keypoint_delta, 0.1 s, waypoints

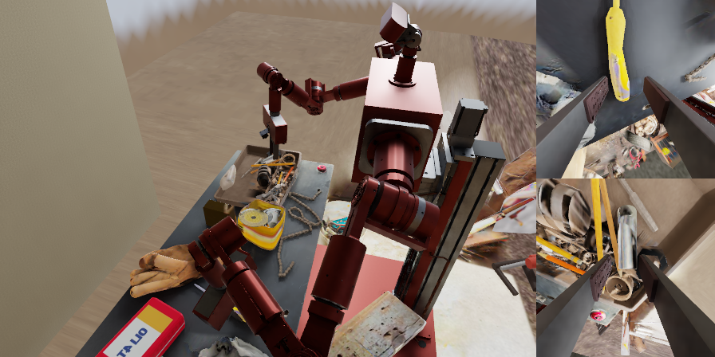R 19 805 1157, -1 100 0, -27 0 96, 35. L -65 821 510, 22 95 22, 50 -30 81, 45. Camera 865, 0 63 78, 100 1 0

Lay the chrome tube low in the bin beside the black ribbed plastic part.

R497504502501500504503500496 L500500500503498503498502497
